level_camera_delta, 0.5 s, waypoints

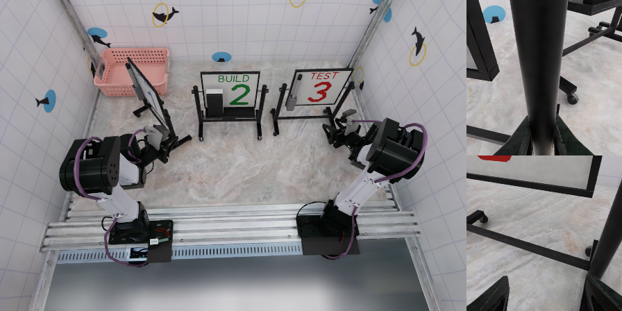R 383 802 579, -44 28 85, 89 2 46, 59. L -203 800 510, 61 25 75, 78 0 -63, 16. Camera 881, 1 88 48, 100 -2 0

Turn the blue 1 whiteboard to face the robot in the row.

R500500500500500500499 L497511544498451501484
